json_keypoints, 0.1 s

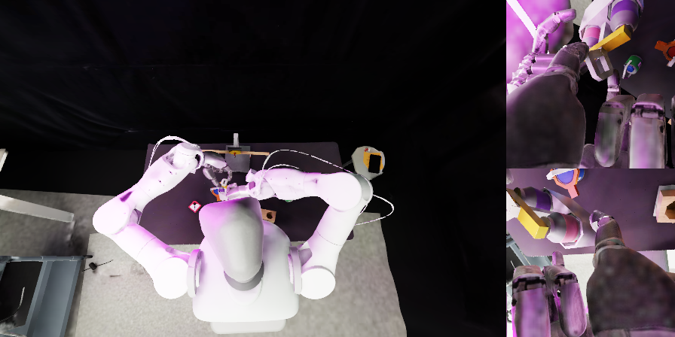R 305 59 252, 40 38 -83, 48 -86 -16, 62, tips -49 -62 196, -46 -140 201, -24 -81 96, -2 -80 90, 17 -88 80. L 360 95 289, -56 -22 -80, 66 -69 -28, 36, tips -44 74 188, -44 128 194, -24 86 93, -4 87 86, 15 92 76. Camera 41 -14 1267, 36 -2 -93, -3 -100 2
{"right": {"points": [256.8, 13.7, 351.7, 285.7, 94.5, 258.4, 324.7, 23.6, 245.1], "thumb": [-49.4, -62.5, 196.2], "index": [-46.4, -139.6, 201.0], "middle": [-23.6, -80.9, 96.2], "ring": [-1.9, -80.3, 89.6], "little": [17.0, -87.6, 80.4]}, "left": {"points": [427.9, 121.3, 385.2, 379.0, 75.8, 281.7, 341.8, 114.7, 297.3], "thumb": [-44.3, 74.3, 187.7], "index": [-44.5, 128.2, 194.0], "middle": [-24.1, 86.5, 93.2], "ring": [-4.5, 86.7, 86.0], "little": [14.6, 91.8, 75.9]}}

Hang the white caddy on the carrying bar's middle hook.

{"right": {"points": [265.1, 21.6, 332.2, 292.7, 104.2, 239.5, 333.3, 31.9, 225.3], "index": [-46.2, -139.2, 201.1], "ring": [-1.9, -80.4, 89.5], "little": [17.0, -87.7, 80.3]}, "left": {"points": [428.0, 121.1, 385.2, 367.2, 88.2, 286.6, 353.9, 102.0, 292.2], "thumb": [-44.6, 73.6, 187.8], "ring": [-4.4, 86.6, 86.1]}}
